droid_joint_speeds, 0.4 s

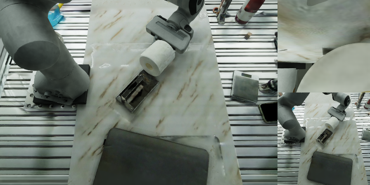R joints 30 53 3 -98 -18 73 39, 354 155 67, -63 -75 -19, 76 -65 0, 28. Camera 279 -318 709, -1 38 -92, 100 0 -1

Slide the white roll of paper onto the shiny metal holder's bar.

[-0.02, -0.01, -0.01, -0.05, -0.02, 0.04, -0.01, 1.00]
